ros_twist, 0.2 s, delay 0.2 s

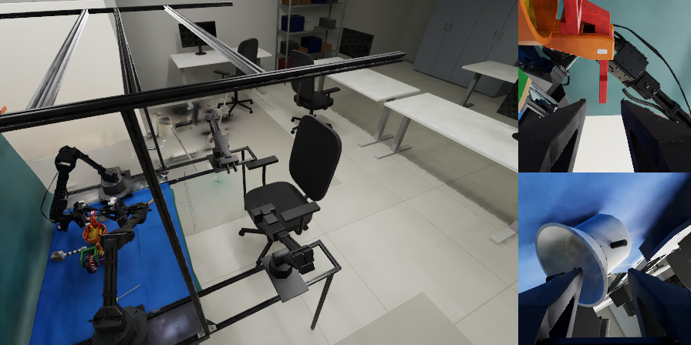R 100 -269 60, -68 -42 -60, 11 -87 48, 31. L 18 -95 207, 96 -28 1, 0 1 100, 23. Camera -346 1033 1182, -32 -70 -63, -91 42 0

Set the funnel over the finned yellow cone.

right_twist: {linear: {x: 0.003, y: -0.002, z: -0.001}, angular: {x: 0.02, y: 0.01, z: 0.00}}
right_gripper: {position: 0.000}
left_twist: {linear: {x: 0.000, y: 0.000, z: 0.000}, angular: {x: 0.00, y: 0.00, z: 0.00}}
left_gripper: {position: 0.024}
